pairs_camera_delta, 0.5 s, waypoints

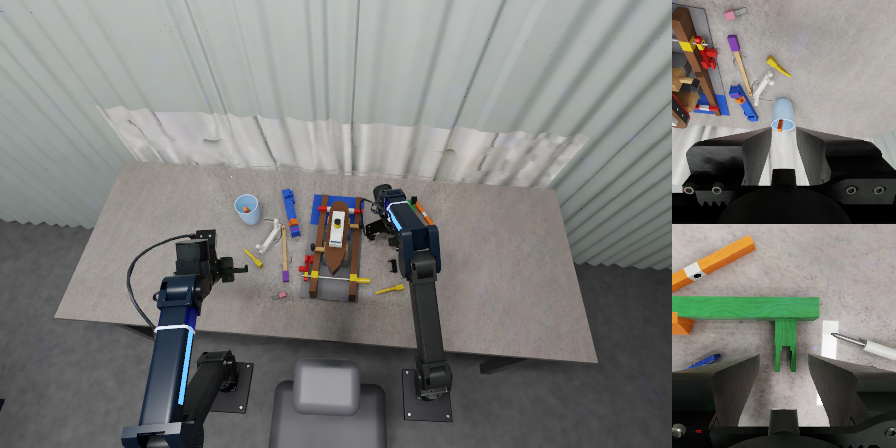R 224 41 1244, 36 43 83, 0 89 -47, 47. L -296 108 925, -3 -9 100, -100 6 -2, 25. Camera 1173, 0 -47 -88

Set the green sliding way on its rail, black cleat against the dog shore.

R: position x=+11 y=+1 z=+1 rotation rx=-0.4 ry=+1.7 rz=-0.1 grip=+1 | L: position x=-5 y=-5 z=-2 rotation rx=+1.4 ry=-1.7 rz=-0.5 grip=+1
